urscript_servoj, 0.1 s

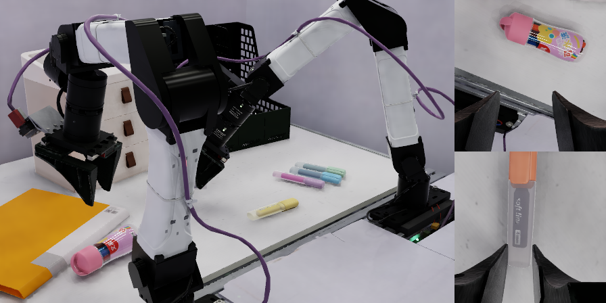R joints 43 104 65 -11 -6 -7, 315 3 58, 39 50 -77, 79 -61 0, 23. L joints -4 77 68 -70 -7 -34, 229 289 152, 20 11 -97, 50 -87 0, 53. Camera -589 723 580, 69 -62 -37, -66 -75 0
servoj([0.7451, 1.8091, 1.1310, -0.1955, -0.1132, -0.1284]) # right
rq_move(183) # right
servoj([-0.0743, 1.3437, 1.1916, -1.2264, -0.1227, -0.5874]) # left
rq_move(92) # left

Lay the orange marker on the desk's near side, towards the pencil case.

servoj([0.8501, 1.7387, 1.0280, -0.1409, -0.0369, -0.0256]) # right
rq_move(255) # right
rq_move(93) # left
